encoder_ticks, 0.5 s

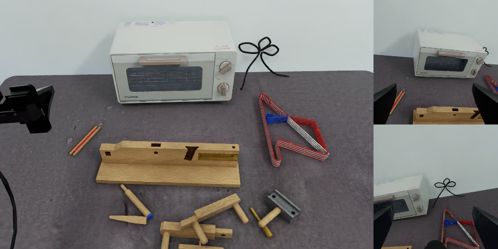R joints 8 33 53 -24 3 14, 248 -279 371, 99 8 -8, 6 -97 -25, 88. L joints -3 48 61 -27 10 -10, 300 257 351, 94 -22 -25, -17 -96 21, 88. Camera -38 32 606, 73 -3 -69, -3 -100 0
2143,2418,2651,1774,2079,2209,88,2012,2598,2747,1738,2157,1938,88

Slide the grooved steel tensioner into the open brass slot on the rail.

2282,2850,3021,1402,2090,2312,88,1820,3008,3142,1319,2079,1804,88
